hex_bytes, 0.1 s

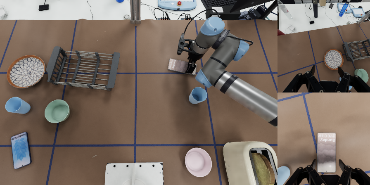R 289 765 445, 0 100 0, 24 0 97, 87. L -750 514 417, 22 95 24, 94 -13 -32, 88. Camera 791, 1 94 35, 100 -1 0

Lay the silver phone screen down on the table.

80F7FC83180080080000B84393784177D88B874000
